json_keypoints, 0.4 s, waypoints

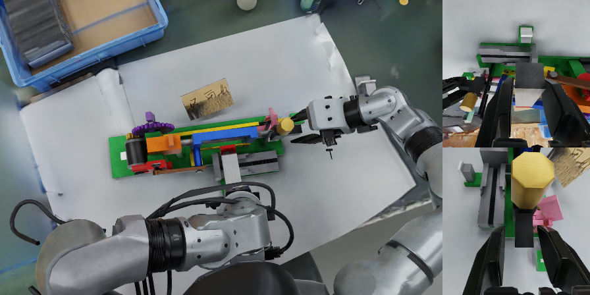R 272 -177 77, 12 78 -61, 99 -16 0, 31. L 181 -29 162, 25 -4 -97, 16 99 0, 26. Camera 155 4 824, 17 -5 -98, -30 -95 0
{"right": {"points": [257.4, -270.6, 150.6, 246.8, -172.6, 77.5, 297.4, -180.6, 77.4]}, "left": {"points": [150.1, -24.0, 278.4, 184.3, -6.2, 162.4, 176.9, -51.5, 162.4]}}

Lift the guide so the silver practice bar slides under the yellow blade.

{"right": {"points": [256.0, -269.4, 148.8, 258.5, -173.7, 75.7, 278.3, -176.5, 75.4]}, "left": {"points": [150.1, -23.8, 278.4, 182.1, -18.8, 162.4, 178.9, -38.5, 162.3]}}
